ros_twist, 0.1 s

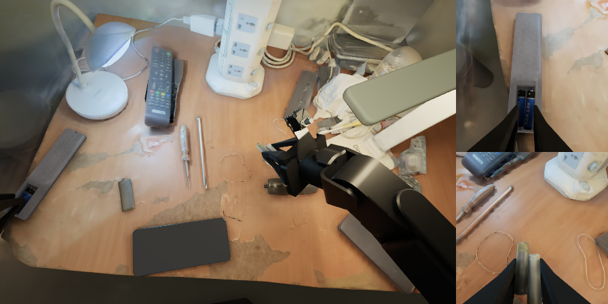R 562 -195 66, 60 41 -69, 56 -83 0, 25. L 517 264 35, 58 -30 -76, -45 -89 2, 16. Camera 399 -29 480, 38 -17 -91, -13 -98 13

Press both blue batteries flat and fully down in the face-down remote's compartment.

right_twist: {linear: {x: 0.016, y: 0.141, z: -0.006}, angular: {x: 0.00, y: 0.00, z: -0.10}}
right_gripper: {position: 0.018}
left_twist: {linear: {x: 0.000, y: 0.000, z: 0.000}, angular: {x: 0.00, y: 0.00, z: 0.00}}
left_gripper: {position: 0.016}
